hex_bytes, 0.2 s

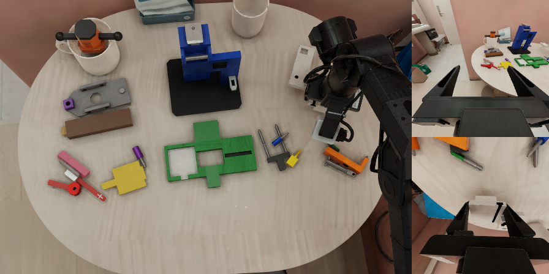R 244 859 308, 3 100 8, -95 1 30, 65. L -301 742 -56, -6 9 99, 100 1 6, 101. Camera 910, 0 97 26, 100 0 0

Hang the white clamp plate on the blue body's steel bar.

8269217477A96E5AD1C42800800800800800800000
